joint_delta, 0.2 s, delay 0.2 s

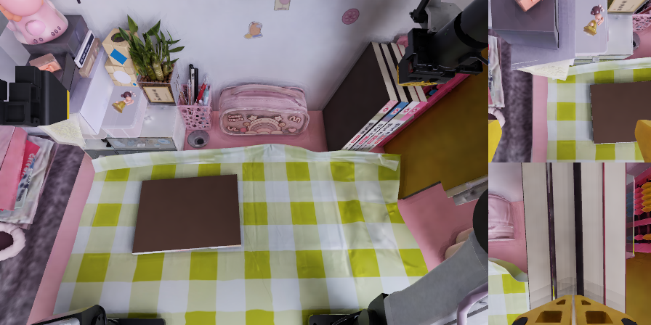R joints -13 107 115 -79 -5 -8, 404 -310 240, 33 1 -94, -6 -100 -3, 0. L joints 12 77 98 -83 6 11, 276 276 312, 47 1 -88, 0 -100 -1, 94. Camera 54 -7 562, 49 -2 -87, -2 -100 1

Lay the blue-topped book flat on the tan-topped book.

R511456366585503511500
